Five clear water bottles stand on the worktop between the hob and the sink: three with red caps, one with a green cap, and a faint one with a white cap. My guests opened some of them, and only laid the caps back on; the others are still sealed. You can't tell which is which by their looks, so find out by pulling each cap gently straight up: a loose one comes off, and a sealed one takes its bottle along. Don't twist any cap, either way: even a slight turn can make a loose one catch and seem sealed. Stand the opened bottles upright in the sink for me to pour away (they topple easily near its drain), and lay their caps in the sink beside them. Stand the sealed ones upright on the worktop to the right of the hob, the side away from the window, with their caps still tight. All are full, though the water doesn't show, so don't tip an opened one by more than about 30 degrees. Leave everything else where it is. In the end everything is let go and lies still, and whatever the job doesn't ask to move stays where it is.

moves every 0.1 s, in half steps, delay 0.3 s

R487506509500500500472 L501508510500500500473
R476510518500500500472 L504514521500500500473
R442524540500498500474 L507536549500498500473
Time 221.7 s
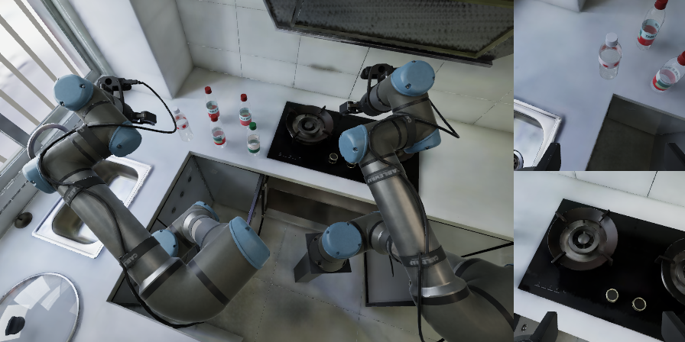C561 R582660394501587550600499500087 L399661388500588548600499502088

R418536558498496500490 L511552569498496500487
R386548577496490500500 L514574596496490500500
R377552584496486500500 L515582608492484499500
R368556589494482499500 L518588616490476499500
R370554589494480497500 L518588616490474499500
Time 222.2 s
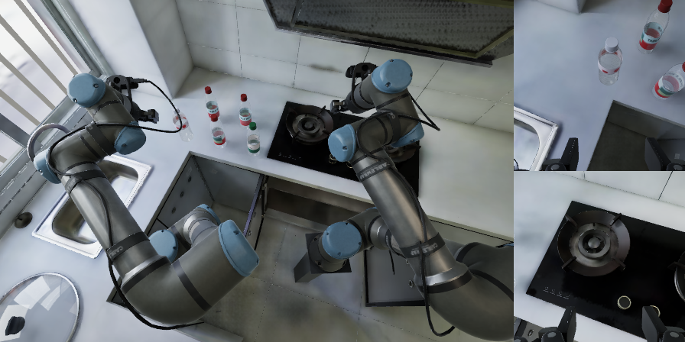C561 R566667405499587549600499504060 L401671402498589546600499506060

R370554589492478497500 L518586618490474499500
R370552587494476499500 L516586618490476499500
R368554589494476499500 L515578606492480499500
R368554589494476499500 L514568594494484499500
R368554589492478497500 L509546565498490500500
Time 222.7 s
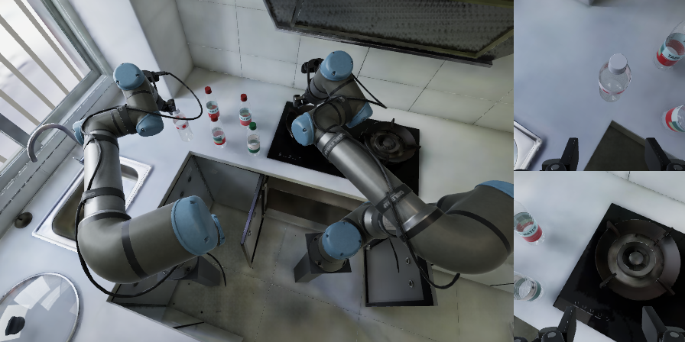C561 R540678423493589544598498519060 L405689425491592539597499524060

R370554587492478499500 L507530545498494500500
R368554587494478499500 L502512518
R368554589494480499500 L501506510
R377550582496484500500 L500500502
R388546575496486500500
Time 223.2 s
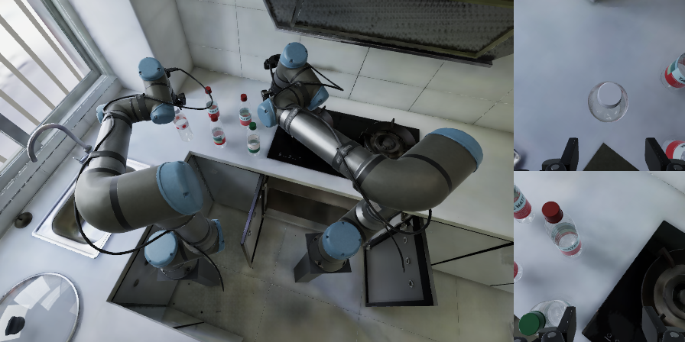C561 R510690442486592538593499536060 L407700439488593535595500531060

R422534552498490500500
R446522539498494500500
R478512516
R489506507
hold
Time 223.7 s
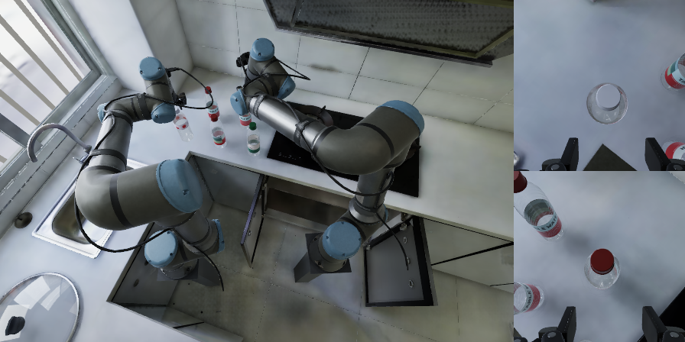C561 R489699457483593534590500545060 L407700439488593535595500531060

hold
R495508510 L497504512
R490512519 L494510521
R480532542 L483532547
R474546558 L478548562
R476562558 L478562560
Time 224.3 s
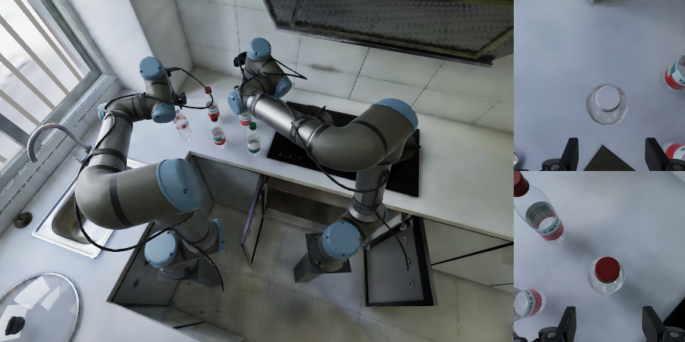C561 R487701459483593533589500545060 L406700441488593535595500531060

R481562544 L483562545
R492548523 L490548523
R495532514 L493536513
R499514506500500500460 L498516502500500500460
R500510504500500500460 L498510500500500500460
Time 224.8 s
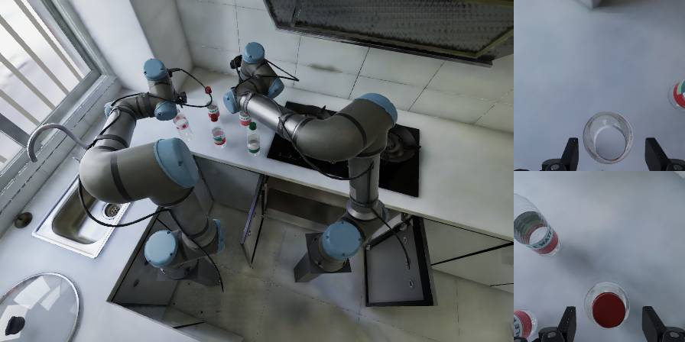C561 R482712469483593533589500545060 L403712452488593535595500531060

R502504502500500500460 L498504498500500500460
R500500500500500500460 L498502500500500500460
R502502500500500500468 L498502498500500500468
R502502500500500500468 L498502498500500500468
R502494500500500500468 L498492498500500500468
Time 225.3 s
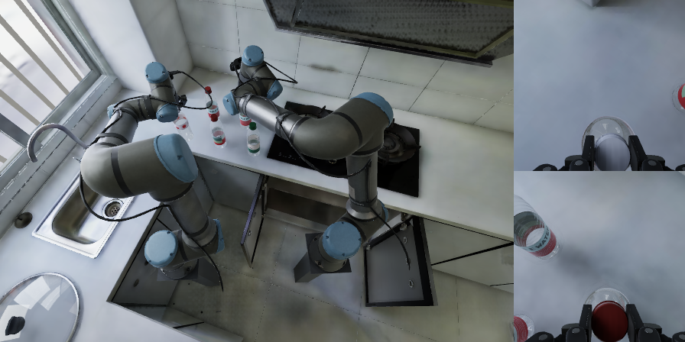C561 R482714470483593534589500545032 L402714453488593536595500531033

R502486500 L498482498
R502478500 L498472498
R500472502 L498464500
R500480500 L498464500
R500488500 L498466500
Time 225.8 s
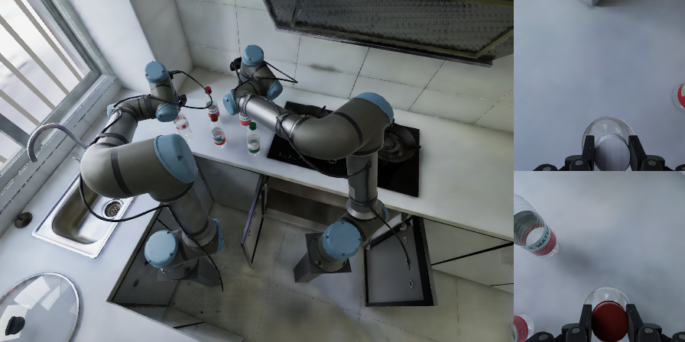C561 R482712470483593533589500545032 L402712453488593535595500531033

R500496500 L498476500
R500496500 L498486500
R500498500 L498494500
R500498500 L498494500
R500496500 L498496500
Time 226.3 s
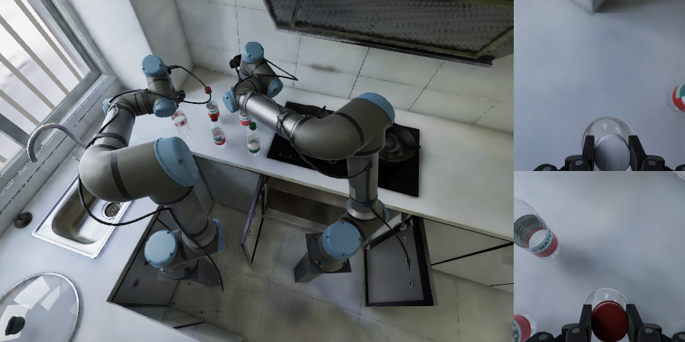C561 R482710470483593533589500545032 L402707453488593535595500531033

R500496500
R500498500
R500496502
R500496502
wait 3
R502508500 L500508500
R502516500 L500518500
R502524500 L502532500
R500524500 L502542498
R500518500498500498528 L502538498
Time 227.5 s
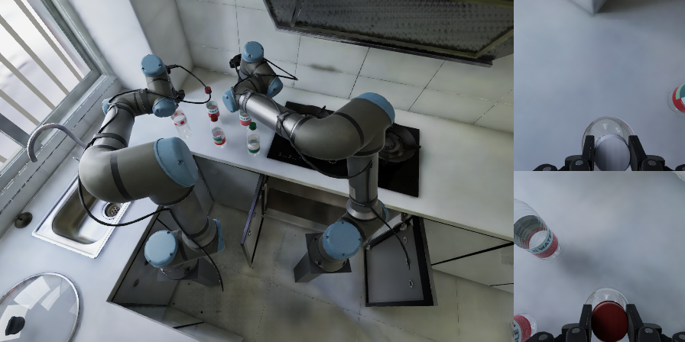C561 R482711470483593534589500545032 L402708453488592536595500531033

R500510500498500498528 L502530498
R502506500500500500528 L500520500498500500528
R500504500500500500519 L500514498498500500528
R500490500500500500507 L502508498498500500528
R500472500 L502506498498500500521
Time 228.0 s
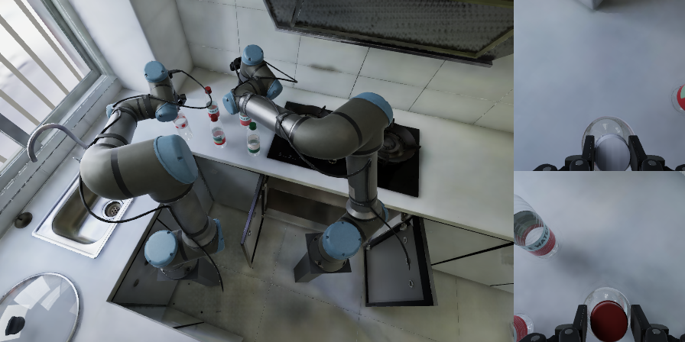C561 R482714470483593533589500545053 L402713453488592536595500531033

R506448483 L502506498498500500509
R510430465 L502506498
R522432420 L502508498
R531450391500496500500 L502508498
R542472362 L502506498
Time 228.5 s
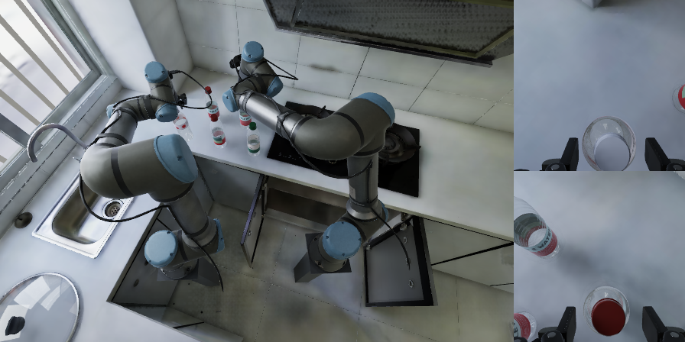C561 R483705466483593533589500545060 L402713453488593536595500531060

R543484360502492500500 L502506498
R543498354500494500500 L502506498
R541504353500492500500 L502506500
R538506369 L502506500
R534506383502496500500 L500506500
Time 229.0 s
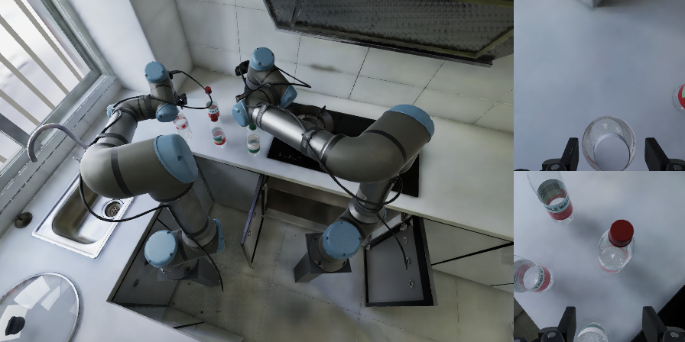C561 R491700439482593533587500549060 L402713453488593536595500531060

R524504420 L500504498
R518502444
R506502479
R503500490
hold
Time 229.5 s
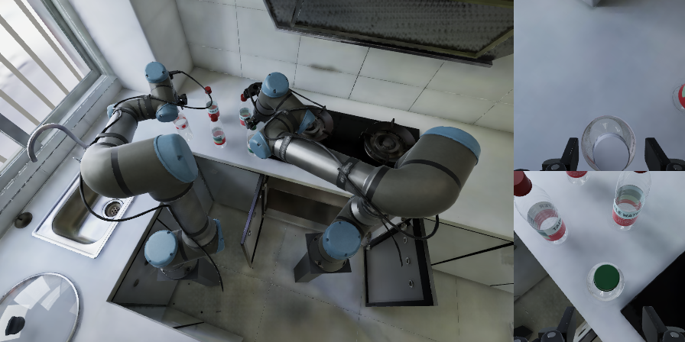C561 R498701416481593532586500551060 L402714453488593535595500531060

hold
R495506510
R492510519
R480526542
R472540557
R472554555
R480558542
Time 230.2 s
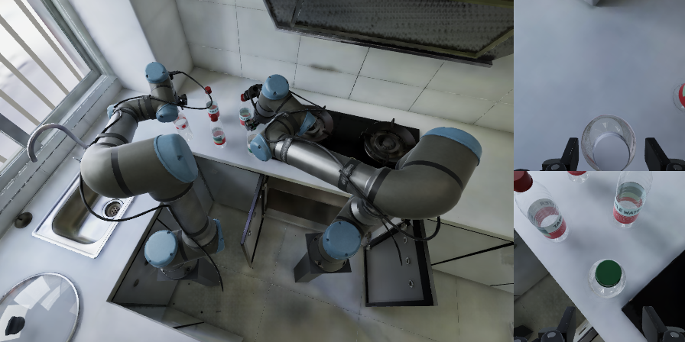C561 R496704419481593533586500551060 L402714453488593535595500531060

R490546521
R495534512
R500516502498500500460
R500510500498500500460
R500504498500500500460
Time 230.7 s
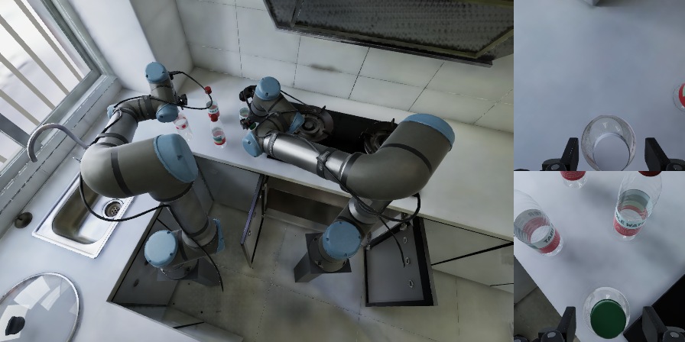C561 R492713426481593533586500551059 L402714453488593535595500531060

R500502500500498500460
R500502500500500500468
R502502500500500500468
R500502500500500500468
hold
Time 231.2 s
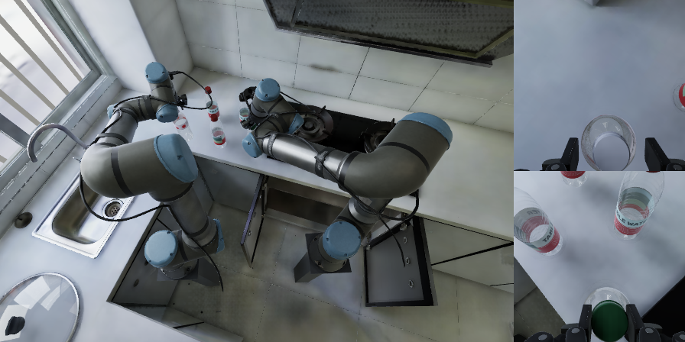C561 R492714426481593532586500551033 L402714453488593535595500531060

hold
R500494500
R500486500
R500478500
R500472502
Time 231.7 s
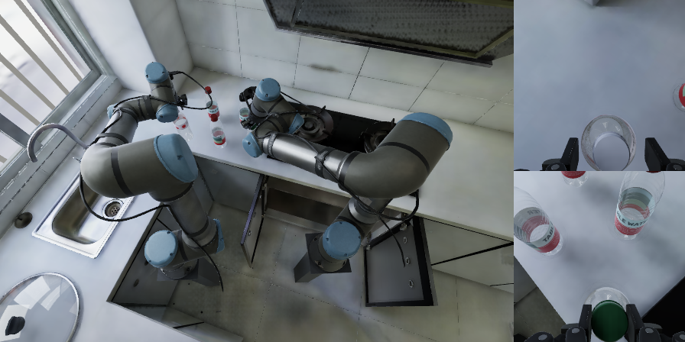C561 R492714426481593532586500551033 L402714453488593535595500531060

R500480500
R500488500
R500494500
hold
hold
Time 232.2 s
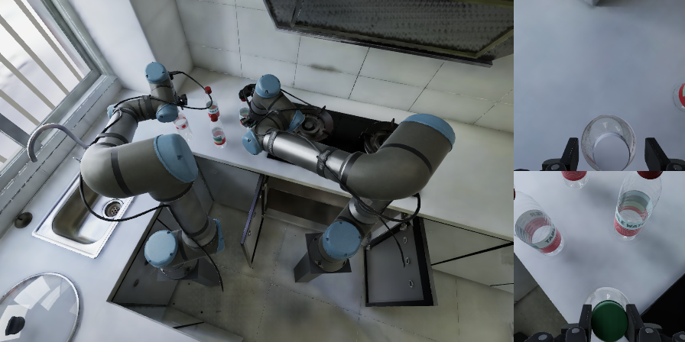C561 R492710426481593532586500551033 L402714453488593535595500531060

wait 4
R500484500 L500482500
R500468500 L500466500
R512428497500506500490 L523438488500502500500
R523400494500510500490 L547422475502506500500
R564392483500516500490 L594430449502516500500
R597408472500516500490 L622448432502524500500
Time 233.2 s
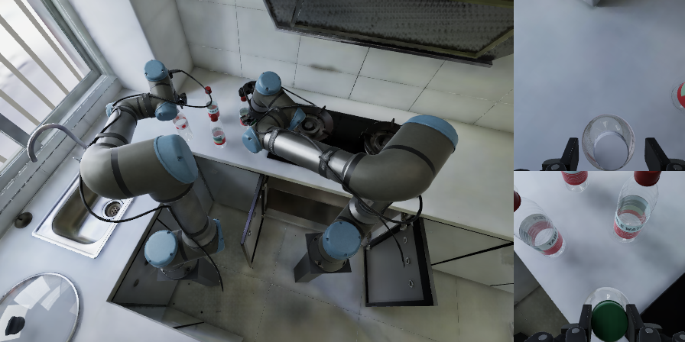C561 R493702426481593532587500550033 L404708451488593535595500531060

R639446460500520500490 L645478418500530500500
R651470457500522500490 L647490417500532500500
R664496453500524498490 L639502422500530500500
R662498452500526498490 L628504427500526500500
R664504453500528500490 L590504447502516500500
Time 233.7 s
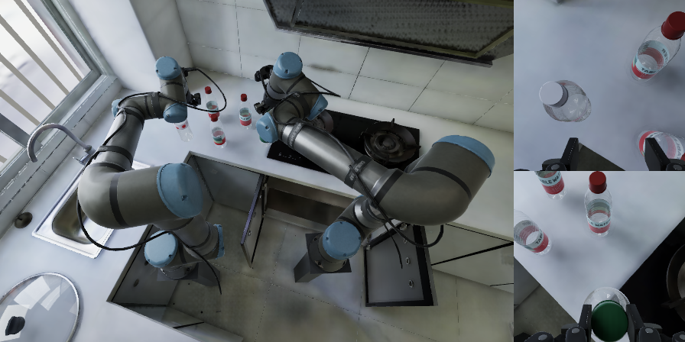C561 R519686419486593535593500537033 L432701436495593537599500512060

R664502453500530500490 L562500464502508500500
R664504453498530500490 L526498485
R662504450498530500490 L513496493
R662504452498530500490
R662504450500532500490
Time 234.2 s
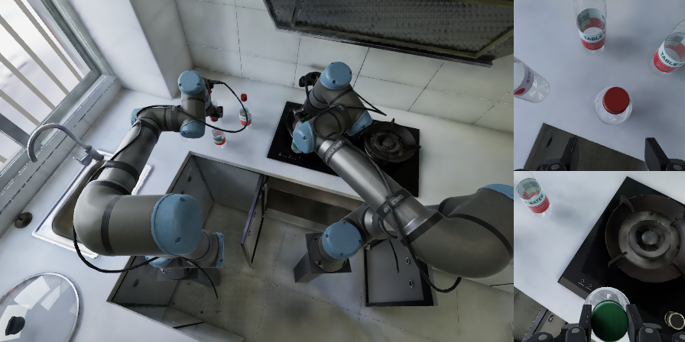C561 R551686409493593537598500518033 L448702427499593537600500502060

R662504452500532500490
R664504451500534500490
R662504452498532500490
R662504450498534500490
R662504452498532500490
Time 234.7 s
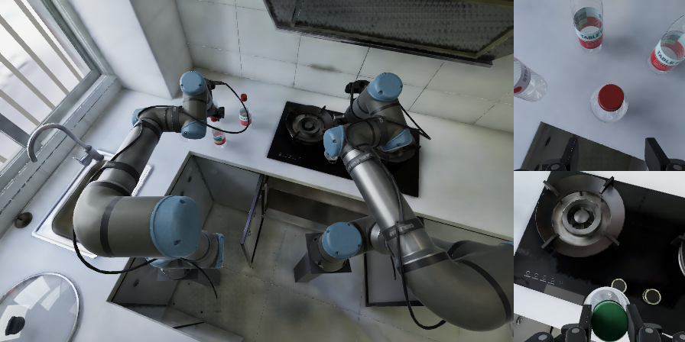C561 R588686399502592538600500493033 L448702426499593537600500502060

R662502452500532500490
R662502454500532500490
R662502452500532500490
R662502454500530500490
R662502452498528500490
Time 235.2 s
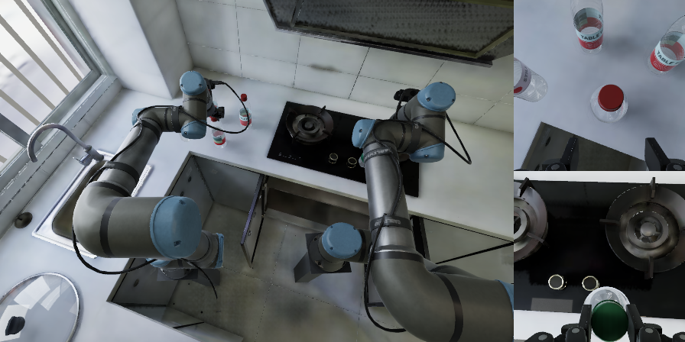C561 R625686388512593536595500468033 L448701426499593537600500502060

R662504452498528500490
R662504452500528500490
R662504452500526500490
R662502454500524500490
R662506452498522500490
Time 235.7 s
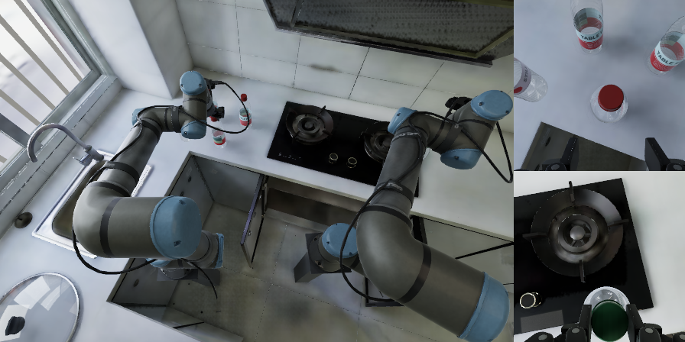C561 R661686377520593532585500447033 L448701426499593538600500502060

R662510452500520502490
R651534455500516502490
R641556460500514500490
R597596472500508500490
R566614481
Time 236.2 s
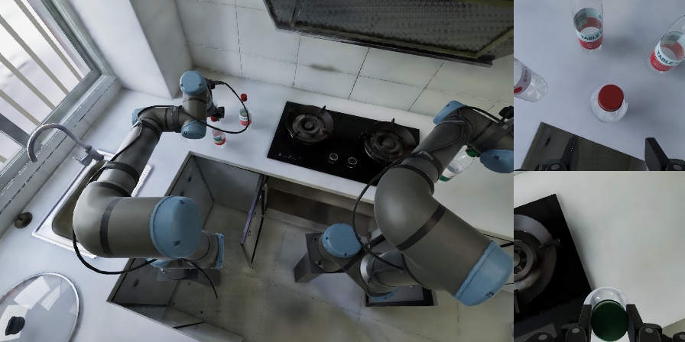C561 R697687367525593528575500434033 L448701426499593538600500502060

R523612492
R511590495
R498558500
R498542500
R498522500
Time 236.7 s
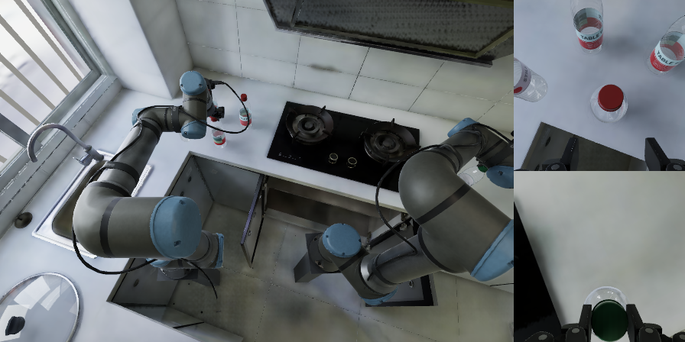C561 R711708363526592528572500431033 L448701426499593538600500502060

R498514500
R500508500498500502528
R498506500500500502528
R498506500500500502528
R498506500500500500519
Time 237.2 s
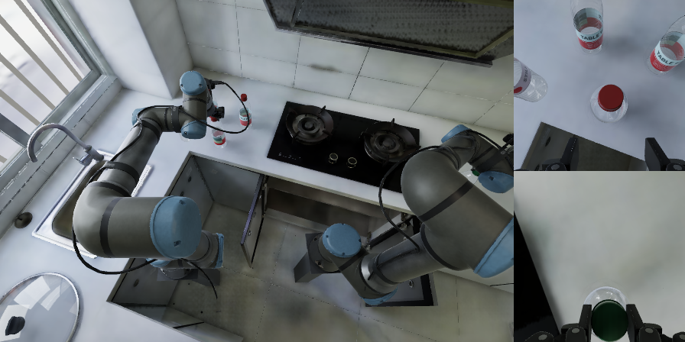C561 R711712363526593527572500431033 L448701426499593538600500502060

R498506498498500500506
R498506498
R498506500
R498504500
R498504500
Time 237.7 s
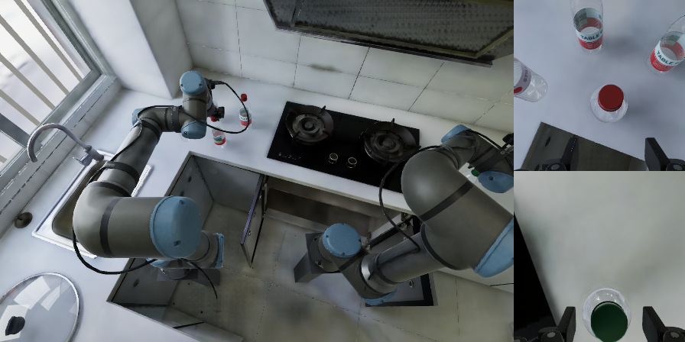C561 R712713363526593527572500431060 L448701426499593538600500502060

R498504498
R498504498
R498504498
R498504500
R498504500
R498504500
R498504500
R498504500
R498504498
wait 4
R500484500 L501504512
R500468500 L502508522
R493420491 L501526550
R484388482 L501542566
R460380458 L499556566
R444398440 L499560548
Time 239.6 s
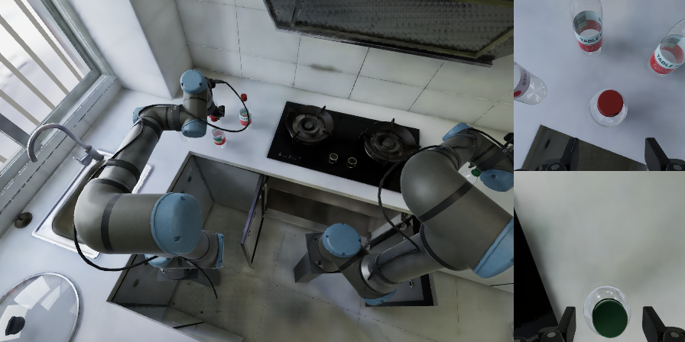C561 R711708362525593527572500431060 L448702430499593538600500502060

R446434442 L499548526
R460458458 L499538514
R480486482 L500518504498500500460
R491494491 L498512500498500500460
L498506500498500500460
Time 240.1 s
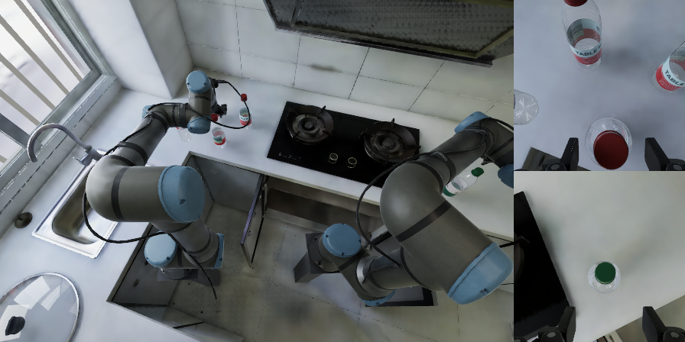C561 R701688352526593527572500431060 L449713440499593538600500502060

L498506500500500500460
L498506500500500500468
L498506500500500500468
L498496500498500500468
L498486498
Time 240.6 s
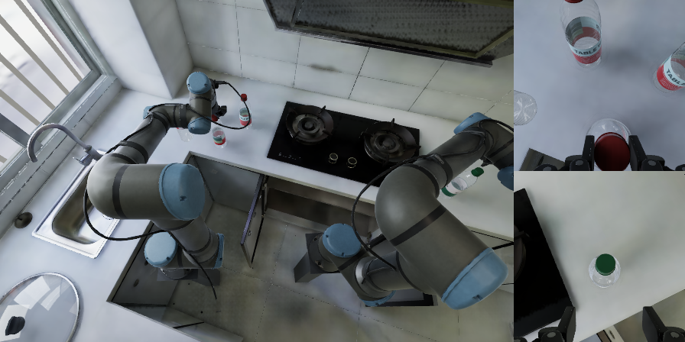C561 R700688351526593527572500431060 L449714440499593538600500502032

L498476500
L498470500
L498470502
L498472500
L498482502
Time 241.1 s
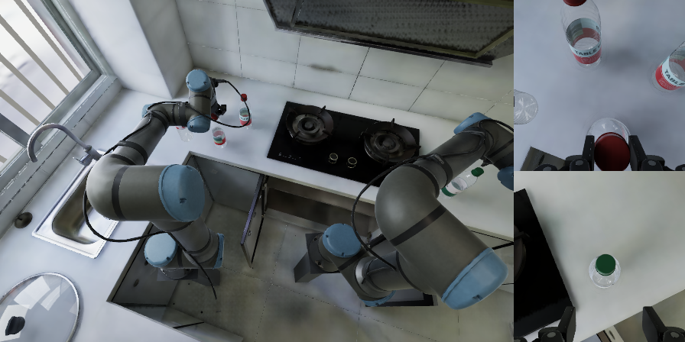C561 R700688351526593527573500431060 L449710440499593537600500502032

L498492500
hold
hold
hold
hold
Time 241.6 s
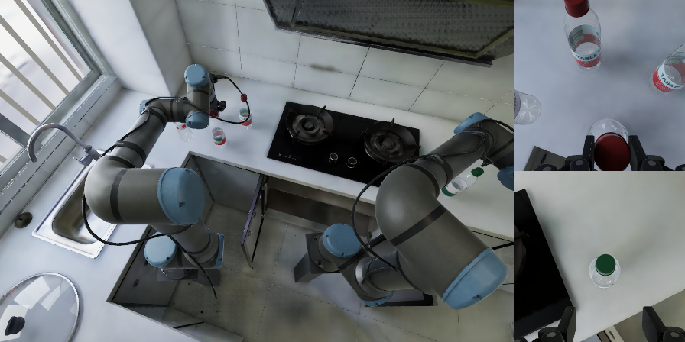C561 R700688351526593527573500431060 L449707440499593537600500502032

L496486498
L492472497
L458458480500494500490
L425456464502488500490
L382466440502478500490
L364478432500472500490
L349492424498466500490
L351498424500462500490
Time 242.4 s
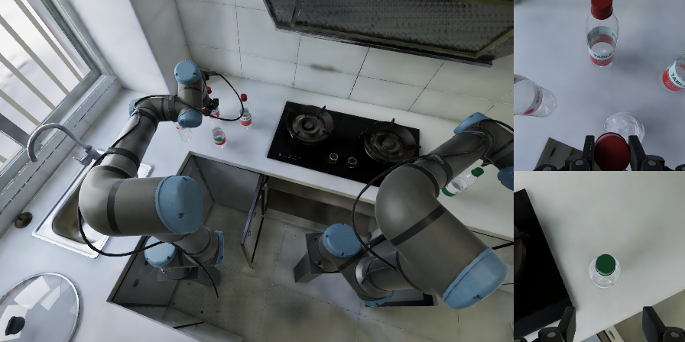C561 R700688351526593527573500431060 L437699434497593538600500508032

L351510422500458500490
L349514422500454500490
L349522424500452500490
L351528424500450500490
L353538424500450500490
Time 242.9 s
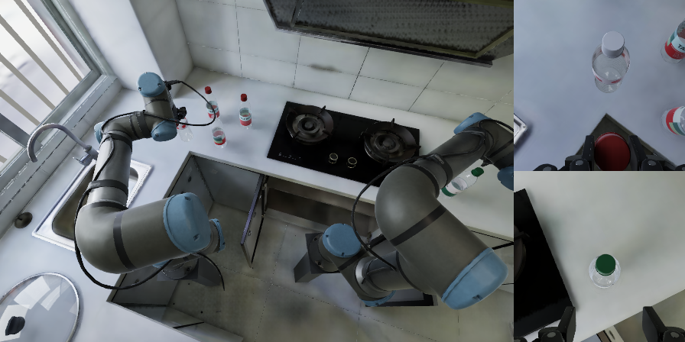C561 R700688351526593527573500431060 L400700415485593534591500541032

L353542426500450500490
L355550427500450500490
L357554427500452500490
L359560425500454500490
L359562427500456500490
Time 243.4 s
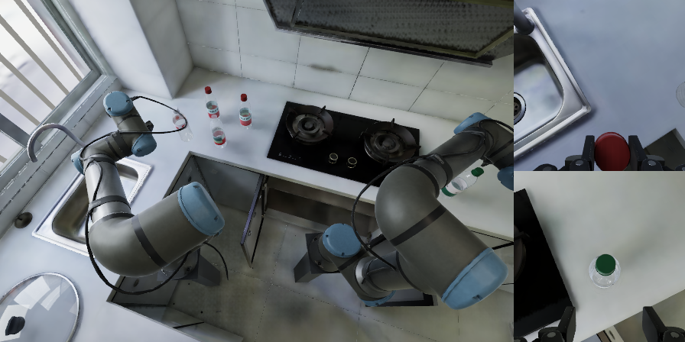C561 R700688351526593527573500431060 L367708399473593526569500573032

L361562427500458500490
L361562427500460500490
L370558430500468500490
L380554437500474500490
L414540455498484498490
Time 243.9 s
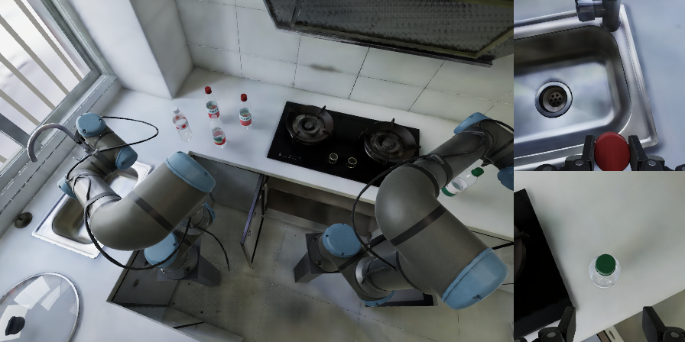C561 R700688351526593527573500431060 L339720384466593517544500590032

L441528470498490498490
L475510489
L488506495
hold
hold
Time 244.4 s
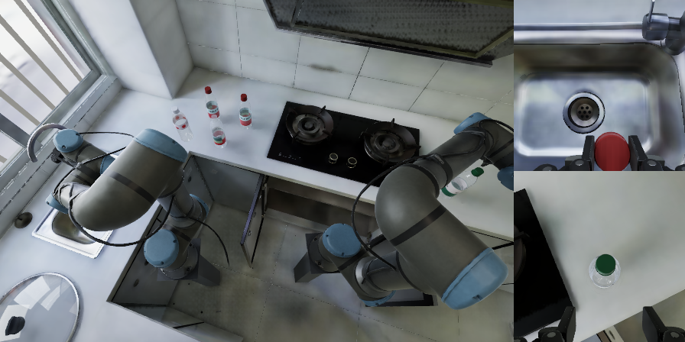C561 R700688351526593527573500431060 L320728374465593512532500595032

L494514503
L488526503
L475564507
L465592508
L455626511
L448638513
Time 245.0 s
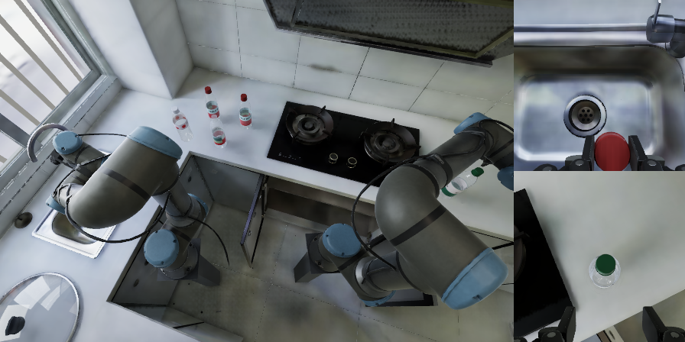C561 R700688351526593527573500431060 L317735375465593512532500595032

L444648512
L444648514
L442646514
L444646514
L446638513
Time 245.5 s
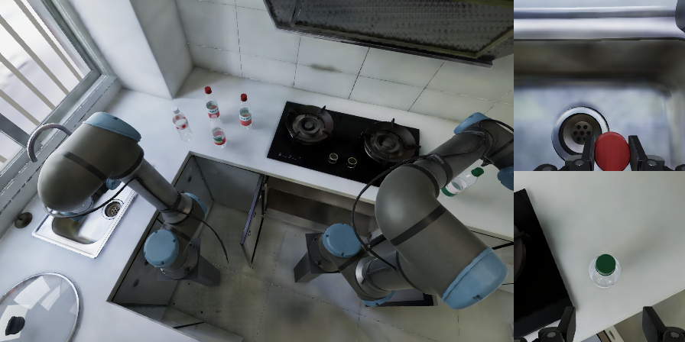C561 R700688351526593527573500431060 L307762378465593512532500595032

L451630511
L463600508
L473574505
L483542504
L488530503
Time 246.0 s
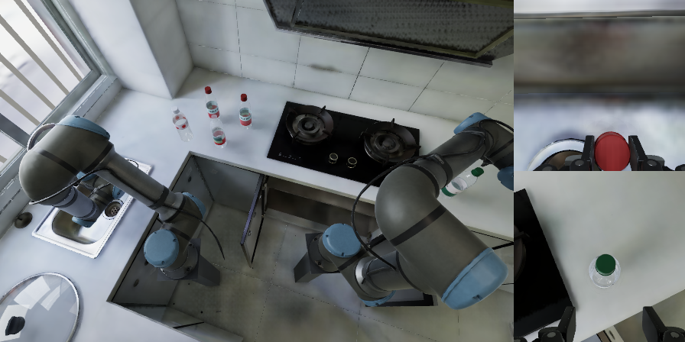C561 R700688351526593527573500431060 L295792381465593512532500595032

L494516501500500500514
L498510500500500500512
L500504500500500500512
L500502500500500500509
hold
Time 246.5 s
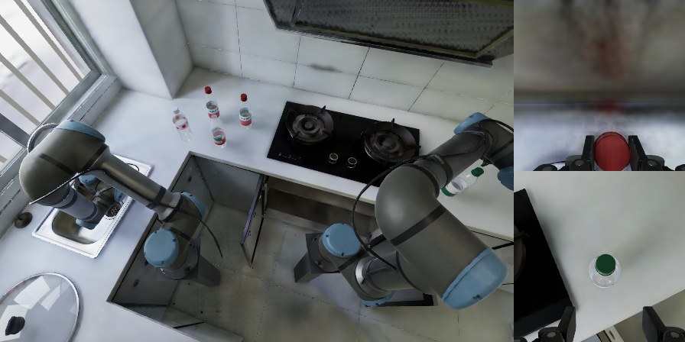C561 R700688351526593527573500431060 L293798382465593512532500595036

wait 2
L506486497
L513472495
L527428491500500500516
L537398488500500500516
L552360483500500500516
L556350484
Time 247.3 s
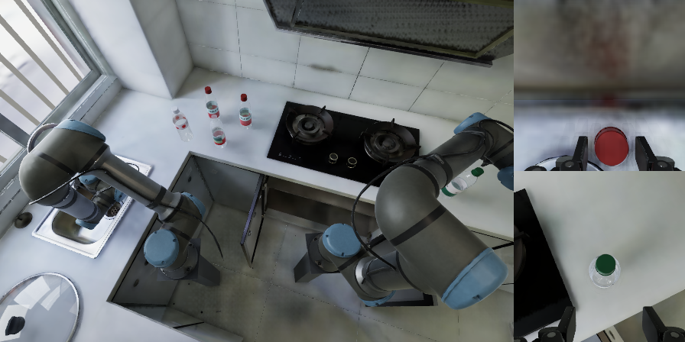C561 R700688351526593527573500431060 L295794381465593512532500595045

L560342482
L560344482
L572348487502504502500
L579352494502510502500
L598364508500520500500
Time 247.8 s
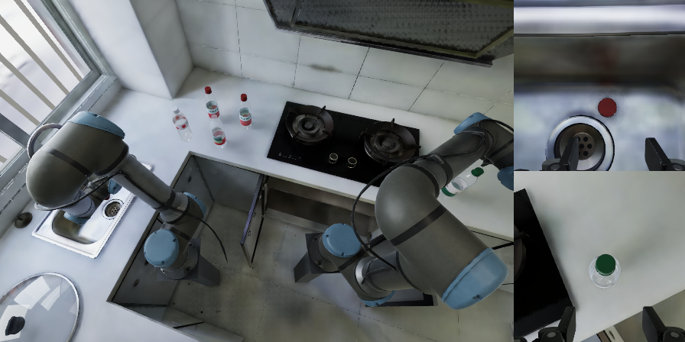C561 R700688351526593527573500431060 L307761377465593512532500595060

L607372515500526500500
L624390529500532500500
L631402536500534500500
L642422549500538500500
L645434553500540500500
